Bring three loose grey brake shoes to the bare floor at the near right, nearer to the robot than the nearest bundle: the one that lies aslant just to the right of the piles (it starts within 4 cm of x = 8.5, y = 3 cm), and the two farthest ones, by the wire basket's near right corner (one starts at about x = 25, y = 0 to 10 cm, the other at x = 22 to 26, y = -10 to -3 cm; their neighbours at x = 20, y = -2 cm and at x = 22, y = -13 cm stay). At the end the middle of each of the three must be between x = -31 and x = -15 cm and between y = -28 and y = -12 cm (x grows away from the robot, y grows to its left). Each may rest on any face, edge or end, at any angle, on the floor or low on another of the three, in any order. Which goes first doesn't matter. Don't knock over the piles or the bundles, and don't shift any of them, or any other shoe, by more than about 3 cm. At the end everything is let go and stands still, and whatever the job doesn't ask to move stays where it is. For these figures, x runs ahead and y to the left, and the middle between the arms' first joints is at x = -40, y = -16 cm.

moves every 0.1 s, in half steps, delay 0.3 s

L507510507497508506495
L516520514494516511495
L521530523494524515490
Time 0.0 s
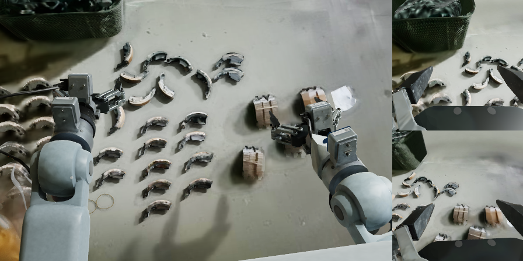C575 R552741327475560576595502530101e608684187 L448746343503560580600498498102e446697192

L526538528491530517492e429484554
L524542530491530519489e428480562
L526540530491530521492
L528542526491530521488
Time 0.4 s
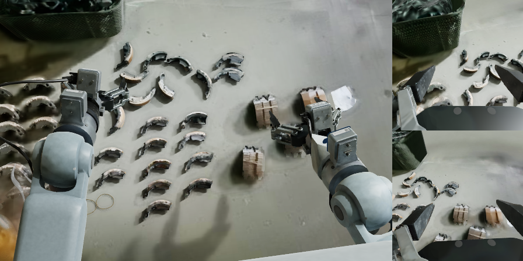C575 R552741327475560576595502530101e608684187 L451750346508564577599505485094e439696198

L526540528491532519492
L524540530491530519489
L520540531491530521492
L524540530491530521488
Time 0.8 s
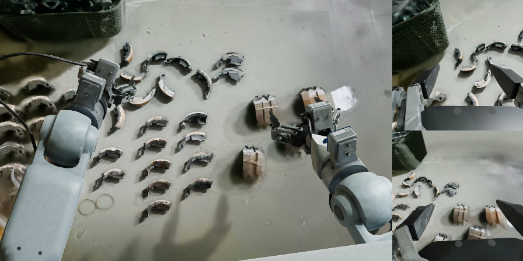C575 R552741327475560576595502530101e608684187 L458757352515570570591517463081e429693211

L518540529491530521492
L522540528489530519488
L522540530491528521492
L524540532491530521488
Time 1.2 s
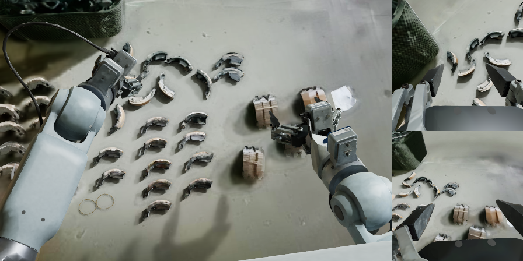C575 R552741327475560576595502530101e608684187 L462764357519575563580525445070e424690223

L524540528491530519492
L507524519494516511495
L508522513495512509492
L512526514494516511493
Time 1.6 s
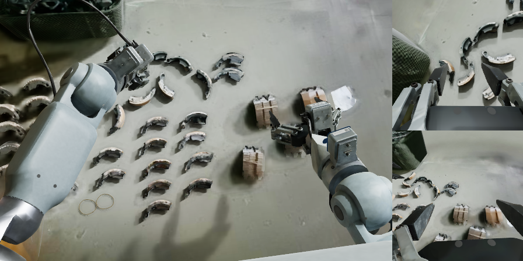C575 R552741327475560576595502530101e608684187 L469772363521582553562531428057e425685239

L515520518494518511495
L504514513497512510500
L501514510497508508494
L507514507497508506494
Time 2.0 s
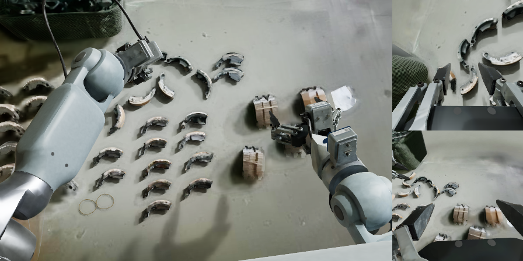C575 R552741327475560576595502530101e608684187 L472777367521586546547533418046e429682249

L507510509497508506495
L505512507497508506500
L505512509497508506500
L505512507497508506500
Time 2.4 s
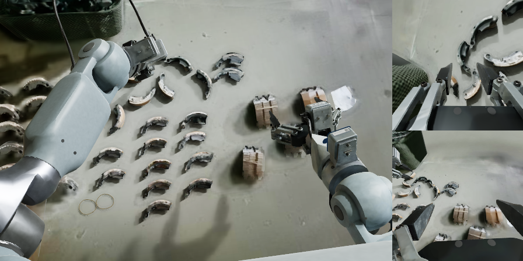C575 R552741327475560576595502530101e608684187 L474780369520588543540533415041e432680255

L501506506499506504500
hold
hold
hold
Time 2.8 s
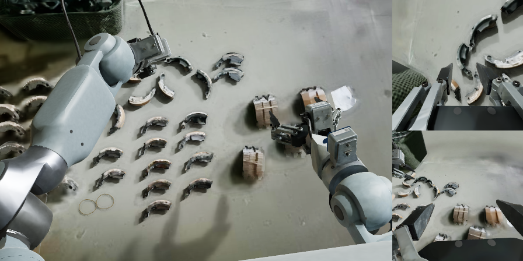C575 R552741327475560576595502530101e608684187 L475782370519589541534533412040e435679259

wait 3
L503518508502506502500
L507536519501512506500
L501540518499506506500
L494534515
L490532513
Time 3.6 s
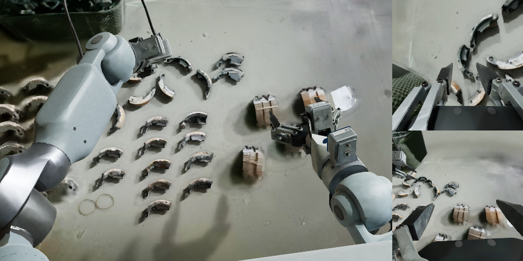C575 R552741327475560576595502530101e608684187 L476784372520589541530534411040e438678261

L496532512
L497522510500498500492
L491516505500498500492
L490510503500498502462
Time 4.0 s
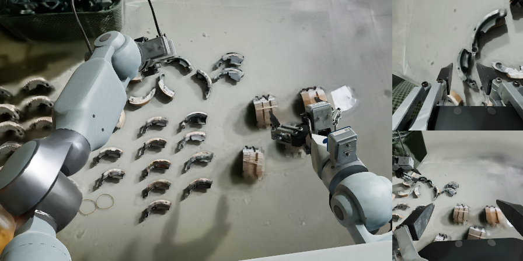C575 R552741327475560576595502530101e608684187 L478791375519589540528534410040e447677267

L496502501500498500466
L500500502500500500475
L498500502500500500475
L498500500500500500475
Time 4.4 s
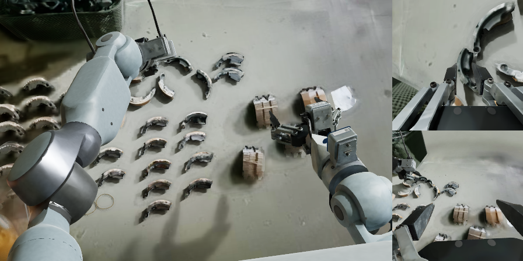C575 R552741327475560576595502530101e608684187 L477793376519590540528534410025e452675270

L500482500
L500464500
L508444489
L520432477
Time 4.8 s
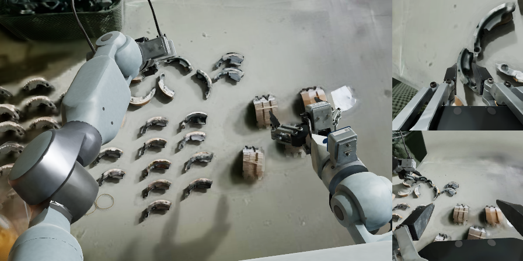C575 R552741327475560576595502530101e608684187 L477793376519590540528534410025e451675269

L532432462e420504456
L539432457e429500459
L529460470
L520484489
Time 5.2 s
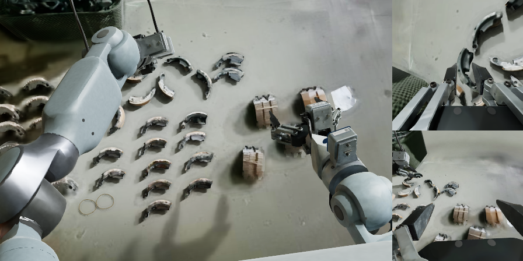C575 R552741327475560576595502530101e608684187 L476783373517590540529534410025e439677263

L503500496
L497504495
L497502495
L496502497
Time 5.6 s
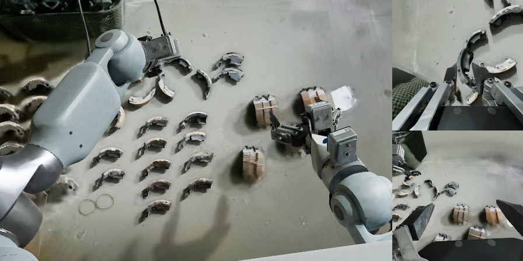C575 R552741327475560576595502530101e608684187 L481776368519589540528535410025e432677259

L496502497
L496502497
L496502497
L496502497
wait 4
L516500474500502500490
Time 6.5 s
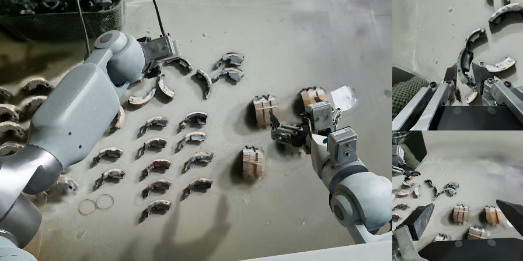C575 R552741327475560576595502530101e608684187 L480776368519590540528534410025e431677259

L532502448500506500490
L530502458502506500490
L532500460502506500490
L534498450502506500490
L542502435500508500490
L530500458500506500490
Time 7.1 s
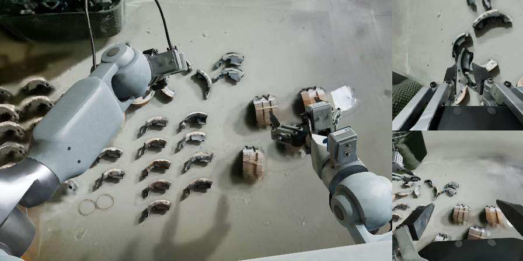C575 R552741327475560576595502530101e608684187 L485776360520590540526534410025e428679254

L530498462500506498490
L529498452502508500490
L538504433500510500490e494520459
L531500456500506500490e503518468
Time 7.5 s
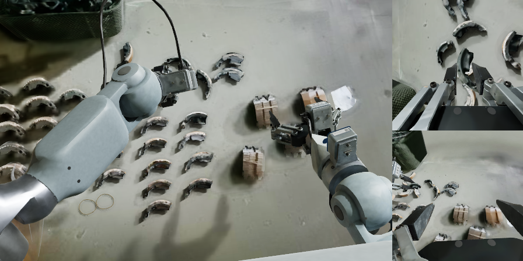C575 R552741327475560576595502530101e608684187 L491777350521590539522534409025e426681248

L530498458500504498490
L535496453502506498490
L542502435500508500490
L529502456
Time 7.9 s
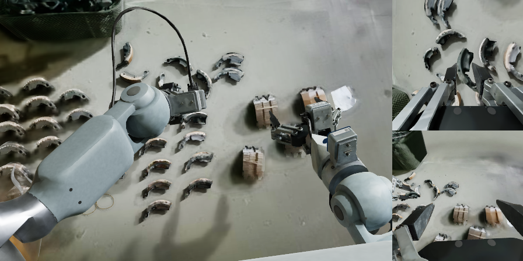C575 R552741327475560576595502530101e608684187 L497777340523590538517534408025e425684242

L530498460500506498490
L531498452502508500490e503516464
L540502435500508500490e508520457
L533500454
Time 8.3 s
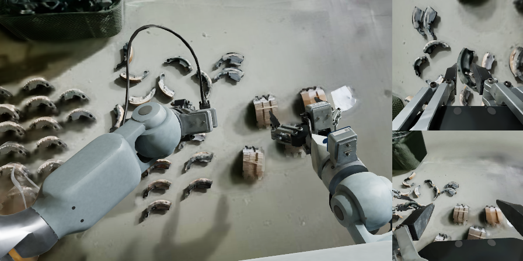C575 R552741327475560576595502530101e608684187 L503778331524590537514534407025e424685238

L532496460500506498490
L534498450502508500490
L542502433500508500490e510516459
L529502456e513518464
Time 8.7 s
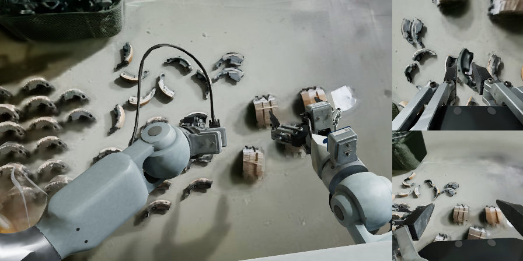C575 R552741327475560576595502530101e608684187 L508778320526590536510534407025e425688232

L532498458498504498490
L533498452500506498490
L544500434500508498490
L527502455500506500490e518516460
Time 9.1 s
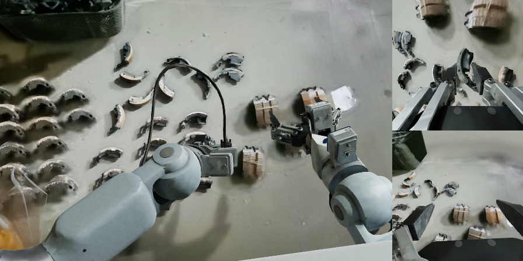C575 R552741327475560576595502530101e608684187 L514778310527590534506534406025e426690226

L526500457500506500490e523518455
L536500451500504498490
L546502434500508498490
L530500458
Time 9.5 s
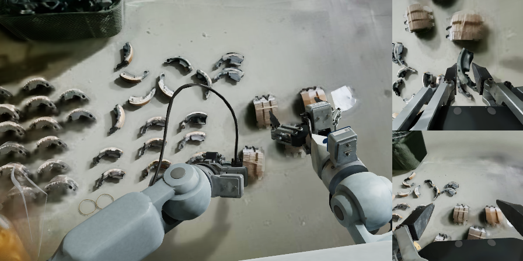C575 R552741327475560576595502530101e608684187 L520779300529590533501534406025e427692221

L530506458500506498490e529514454
L535510453500506500490e537518441
L532512450
L526512463500504498490
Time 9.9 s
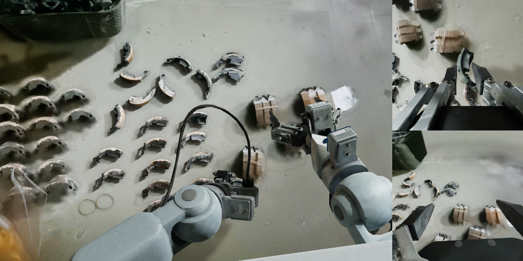C575 R552741327475560576595502530101e608684187 L526779290530589533497535406025e430694214

L528520462502506498490e528508458
L534532444498508500490e538510447
L532536444496506499490
L519536464
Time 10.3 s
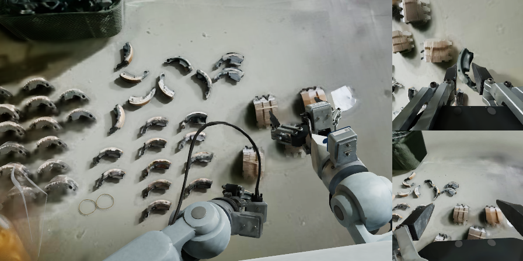C575 R552741327475560576595502530101e608684187 L531781283531589532495535407025e434696206

L513534478
L508532489e528504474
L505532495e530504474
L501522496500500500514
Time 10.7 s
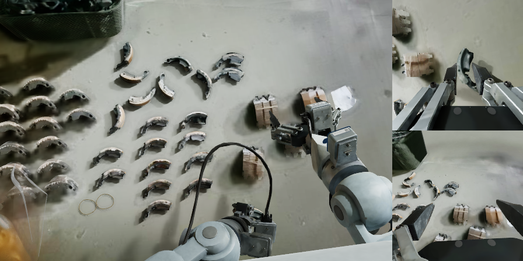C575 R552741327475560576595502530101e608684187 L537788273533589530491535407025e441697198

L498508502500500502514
L500500502500500500513
L501500504
L501500504
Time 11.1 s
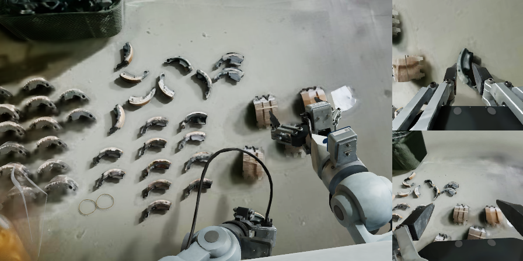C575 R552741327475560576595502530101e608684187 L538793272533590529490534407030e444698195

hold
hold
L494480499
L491458495
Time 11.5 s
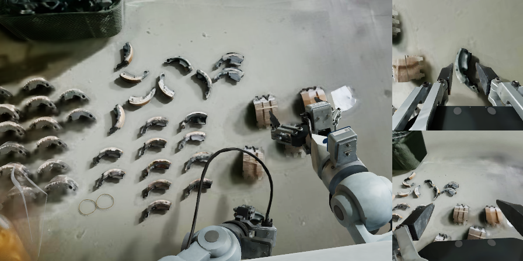C575 R552741327475560576595502530101e608684187 L538793272533590529490534407038e444698195

L477434503
L470422514e475488476
L457418534e479490479
L451422543
L446426549
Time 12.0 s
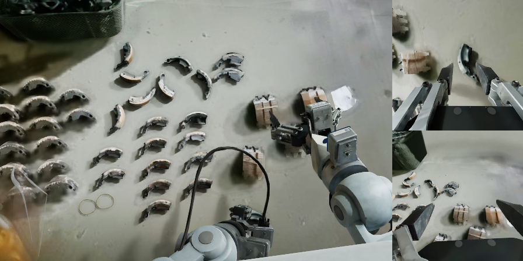C575 R552741327475560576595502530101e608684187 L534784271533590529490534406038e439696194

L450426551e481494505
L473454534e499498496
L492482513
L503498496
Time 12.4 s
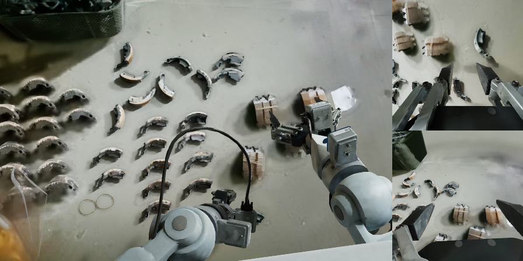C575 R552741327475560576595502530101e608684187 L525772277533590528490533406038e434694193

hold
hold
L500500514500498498500e503502505
L490508553503486496500e512508516
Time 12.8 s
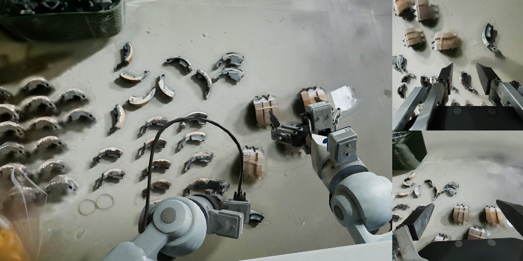C575 R552741327475560576595502530101e608684187 L521766282533589530490535407038e434694192

L474516611507472491500e521514533
L450520662510458487500e529518549
L422522699513444484500e537520562
L395518719513432482500e544518575
L367520719509424479500e548516584
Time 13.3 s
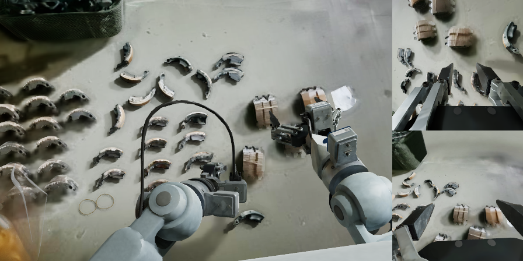C575 R552741327475560576595502530101e608684187 L519767297534586537505538407038e437696197

L346518710507418477500e553510591
L334524680503416476500e553504591
L340532640500420476500e552498588
L358542600495424477500e549494582
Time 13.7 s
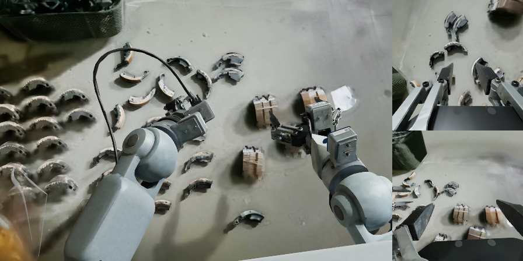C575 R552741327475560576595502530101e608684187 L498769340524577559554540426038e446699211

L384550562491432478500e544490573
L418550532489446480500e537488562
L445542514488460484500e528488546
L471528504491476491500e516492529
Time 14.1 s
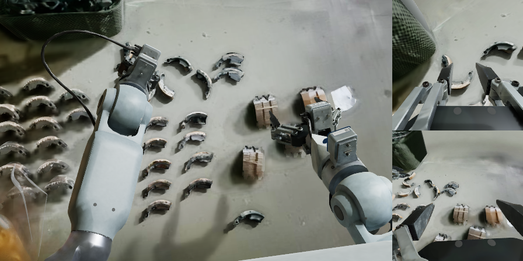C575 R552741327475560576595502530101e608684187 L468775367501575566591526469038e456699228

L490512501496492497500e506496513
L498504500
hold
hold
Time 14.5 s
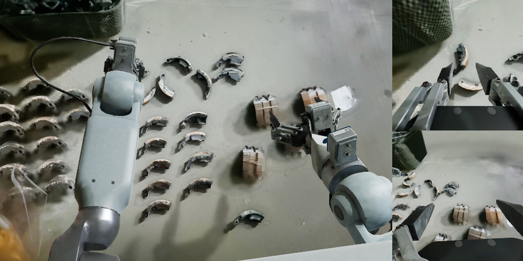C575 R552741327475560576595502530101e608684187 L458782370493579561598516491038e461697236

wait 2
L500516512501496496500
L498532524501490492500
L497538524501490494500
L495536519499492496500e486482542
L496532516e476482541
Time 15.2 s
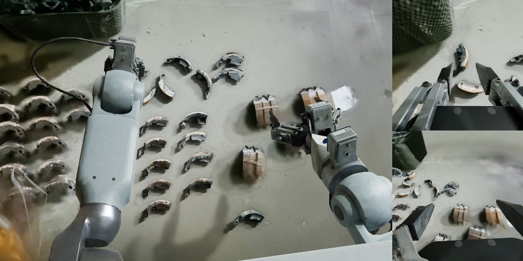C575 R552741327475560576595502530101e608684187 L458784371493579561599514493038e462696238

L487526516
L492526513
L496526512
L501518510500502500493
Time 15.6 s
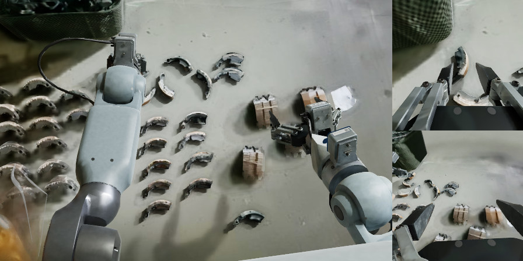C575 R552741327475560576595502530101e608684187 L458790376493579561599511498038e461692247

L499514506500502500493e486486524
L498510502498500500463e486490514
L490504501499500504466
L494500499500500502476
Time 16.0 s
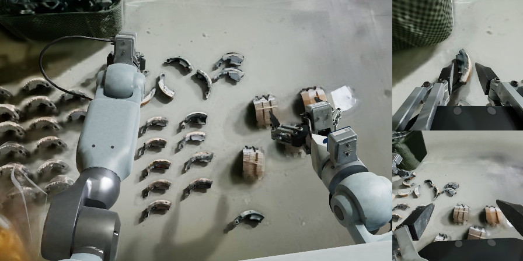C575 R552741327475560576595502530101e608684187 L458794379493579561599511497035e461689253

L496500497500500502476
L496500497500500500476
L496482499
L496464497
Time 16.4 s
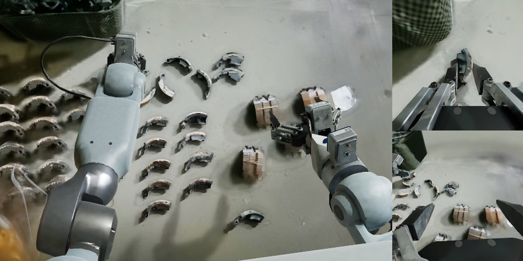C575 R552741327475560576595502530101e608684187 L457794379493579561599511497024e460688254

L503440490
L509426479
L517424468e462526432
L520424462e457520435
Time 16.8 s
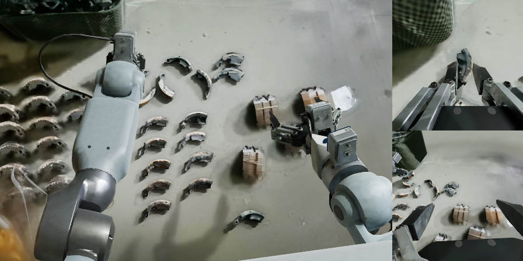C575 R552741327475560576595502530101e608684187 L457792378493580560599511497024e459690252

L514452476
L513480496
L500496500
hold
